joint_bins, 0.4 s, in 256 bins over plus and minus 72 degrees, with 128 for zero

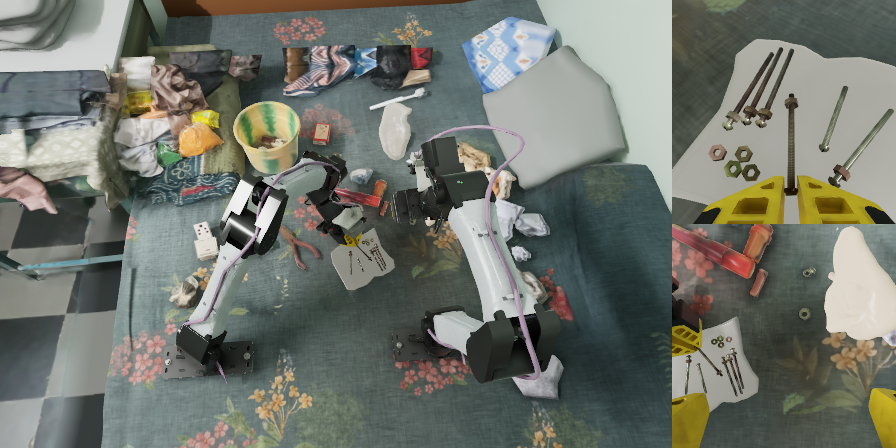R joints 6 67 65 -64 0 0, 256 -233 203, 40 4 -91, 10 -99 0, 84. L joints -37 144 110 -70 49 108, 267 -93 19, -58 -51 -63, -67 74 1, 6. Camera -169 -22 981, 45 -3 -89, -7 -100 -1

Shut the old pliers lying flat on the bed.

128 128 128 128 128 128 227 128 128 128 128 128 128 7
